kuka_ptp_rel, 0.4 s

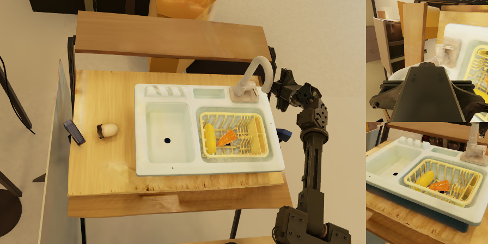R joints -23 2 6 35 41 41, 405 -111 195, 76 8 -64, -64 -8 -76, 0. Camera -8 249 770, 46 -19 -87, -6 -98 18

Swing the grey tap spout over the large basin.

PTP_REL {A1 3.87, A2 -2.22, A3 2.78, A4 -6.32, A5 -4.29, A6 9.44}
